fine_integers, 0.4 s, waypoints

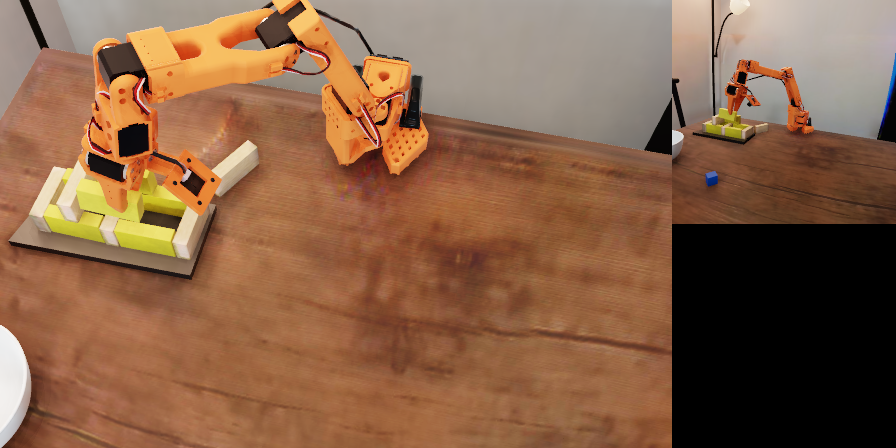R 172 -202 98, 10 -14 -99, -99 12 -12, 15. Camera 529 74 700, -52 -11 -84, -21 98 0
17151,-20217,9840,20537,-23416,2642,1472

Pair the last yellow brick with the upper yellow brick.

17125,-20908,8636,20709,-23301,1993,0
